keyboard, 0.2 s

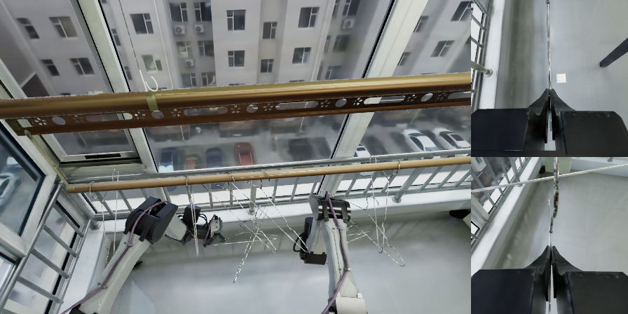R 431 1001 489, 93 22 31, 32 -1 -95, 2. L -63 1030 506, 90 44 7, 6 3 -100, 3. Camera 810, -1 71 70, 100 1 0

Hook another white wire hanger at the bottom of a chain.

R> x2 L> x3
